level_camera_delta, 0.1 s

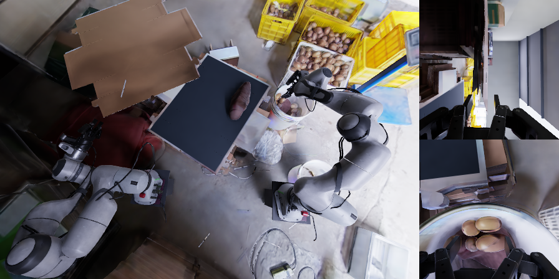R 542 1114 673, -25 94 21, 65 1 76, 75. L -683 843 344, 44 -3 90, 0 -100 -3, 40. Camera 1466, -4 96 27, 100 4 0

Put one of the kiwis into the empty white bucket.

R504507506499500498501 L500500500500500500499
